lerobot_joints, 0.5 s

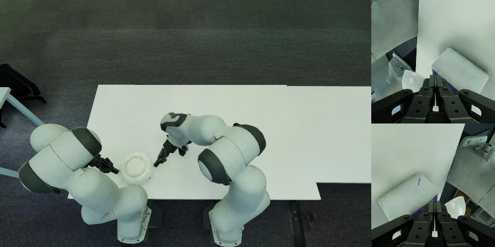R joints 31 13 4 -139 64 114 38, 236 134 101, -61 59 -53, -73 -15 67, 1. L joints 17 6 30 -148 -19 96 -104, 189 357 100, -31 -79 -53, 72 17 -67, 1. Camera -88 -39 1172, 48 2 -88, 3 -100 0
{"right_j1.pos": 30.7, "right_j2.pos": 12.8, "right_j3.pos": 4.5, "right_j4.pos": -139.1, "right_j5.pos": 63.9, "right_j6.pos": 114.1, "right_j7.pos": 38.1, "right_grip.pos": 2, "left_j1.pos": 17.3, "left_j2.pos": 6.3, "left_j3.pos": 30.2, "left_j4.pos": -147.8, "left_j5.pos": -19.2, "left_j6.pos": 96.0, "left_j7.pos": -104.1, "left_grip.pos": 2}

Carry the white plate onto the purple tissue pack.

{"right_j1.pos": 30.8, "right_j2.pos": 14.4, "right_j3.pos": 4.7, "right_j4.pos": -138.6, "right_j5.pos": 64.8, "right_j6.pos": 114.7, "right_j7.pos": 36.8, "right_grip.pos": 0, "left_j1.pos": 16.9, "left_j2.pos": 8.3, "left_j3.pos": 29.5, "left_j4.pos": -148.0, "left_j5.pos": -20.9, "left_j6.pos": 96.9, "left_j7.pos": -102.9, "left_grip.pos": 0}
